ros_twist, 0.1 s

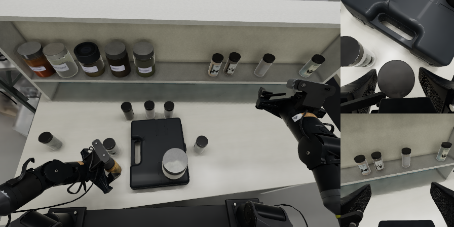R 301 -368 306, 89 -20 -40, -22 -97 -2, 99. L 170 161 74, 28 -40 -87, -79 -61 3, 71. Camera 14 -21 694, 51 -5 -86, -5 -100 3

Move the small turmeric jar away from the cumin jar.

right_twist: {linear: {x: 0.000, y: 0.000, z: 0.000}, angular: {x: 0.00, y: 0.00, z: 0.00}}
right_gripper: {position: 0.100}
left_twist: {linear: {x: 0.005, y: -0.005, z: -0.010}, angular: {x: 0.00, y: 0.00, z: 0.00}}
left_gripper: {position: 0.070}
